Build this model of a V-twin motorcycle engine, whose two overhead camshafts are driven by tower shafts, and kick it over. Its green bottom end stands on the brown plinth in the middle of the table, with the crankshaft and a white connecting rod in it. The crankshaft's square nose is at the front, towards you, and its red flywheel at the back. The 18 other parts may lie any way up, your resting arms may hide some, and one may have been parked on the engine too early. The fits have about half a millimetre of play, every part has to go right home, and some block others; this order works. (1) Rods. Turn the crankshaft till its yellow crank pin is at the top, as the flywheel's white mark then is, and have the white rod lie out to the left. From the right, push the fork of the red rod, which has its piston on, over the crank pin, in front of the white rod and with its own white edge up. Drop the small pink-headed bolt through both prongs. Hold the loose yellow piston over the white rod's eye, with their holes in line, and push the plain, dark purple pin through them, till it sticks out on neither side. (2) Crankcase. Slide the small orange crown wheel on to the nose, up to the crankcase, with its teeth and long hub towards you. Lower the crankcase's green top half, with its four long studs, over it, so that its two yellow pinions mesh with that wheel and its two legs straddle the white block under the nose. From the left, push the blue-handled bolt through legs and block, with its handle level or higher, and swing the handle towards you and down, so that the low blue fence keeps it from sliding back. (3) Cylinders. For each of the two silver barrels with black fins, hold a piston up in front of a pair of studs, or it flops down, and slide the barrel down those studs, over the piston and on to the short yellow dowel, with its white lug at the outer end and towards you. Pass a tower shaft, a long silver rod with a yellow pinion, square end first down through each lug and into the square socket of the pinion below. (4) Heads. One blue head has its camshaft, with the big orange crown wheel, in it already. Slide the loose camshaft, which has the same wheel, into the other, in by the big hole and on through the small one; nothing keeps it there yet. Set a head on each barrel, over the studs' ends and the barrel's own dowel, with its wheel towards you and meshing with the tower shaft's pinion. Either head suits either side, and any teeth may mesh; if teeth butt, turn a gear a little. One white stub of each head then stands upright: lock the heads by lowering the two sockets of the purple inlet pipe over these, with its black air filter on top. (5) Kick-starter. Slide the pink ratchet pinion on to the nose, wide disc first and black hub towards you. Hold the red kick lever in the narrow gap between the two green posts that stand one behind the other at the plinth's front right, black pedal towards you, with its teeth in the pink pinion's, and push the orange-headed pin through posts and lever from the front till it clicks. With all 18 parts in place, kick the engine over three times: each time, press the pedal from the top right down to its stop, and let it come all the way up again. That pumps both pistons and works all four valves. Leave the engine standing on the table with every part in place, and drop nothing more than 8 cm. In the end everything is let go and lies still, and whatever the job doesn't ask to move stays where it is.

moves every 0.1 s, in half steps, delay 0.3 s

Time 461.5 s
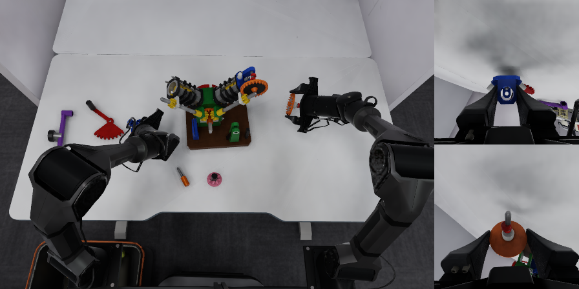C567 R563697368456576548479543412071 L446703348459573555439523425032

R490508498482516543490 L488498503495506528490
R492506500484514541490 L486510501499500518490
R492504500488512533490 L486512501500498510490
R494504500486514537490 L488500503504498508490
